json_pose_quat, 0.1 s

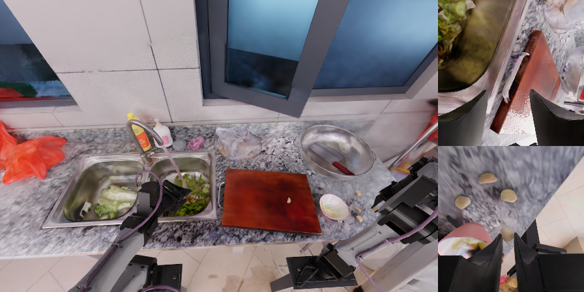R 174 -565 103, 1 -2 -100, -93 -38 0, 13. L 266 190 108, 75 -36 -55, 34 -50 80, 49. Camera -88 65 802, 66 -3 -75, -5 -100 -1
{"right": {"position": [0.174, -0.565, 0.103], "rotation": [0.005, 0.830, -0.558, 0.012], "gripper": 0.013}, "left": {"position": [0.266, 0.190, 0.108], "rotation": [0.359, 0.807, 0.351, 0.312], "gripper": 0.049}}

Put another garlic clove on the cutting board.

{"right": {"position": [0.204, -0.493, 0.113], "rotation": [0.005, 0.851, -0.525, 0.013], "gripper": 0.000}, "left": {"rotation": [0.359, 0.807, 0.350, 0.312], "gripper": 0.050}}
